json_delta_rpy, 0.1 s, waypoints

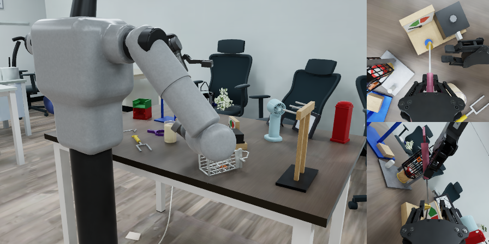R 469 -128 122, 96 28 0, 16 -54 83, 34. L 496 -65 150, 11 -43 -90, -96 -29 2, 14. Camera -606 -781 417, 79 56 -26, 58 -81 0

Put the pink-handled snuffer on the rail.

{"right": {"position": {"x": -0.2, "y": 0.2, "z": 0.1}, "rotation": {"roll": 0.6, "pitch": 0.6, "yaw": 0.0}, "grip": 0.44}, "left": {"position": {"x": 7.1, "y": -6.2, "z": 5.6}, "rotation": {"roll": 1.5, "pitch": -0.5, "yaw": -0.5}, "grip": 0.00}}
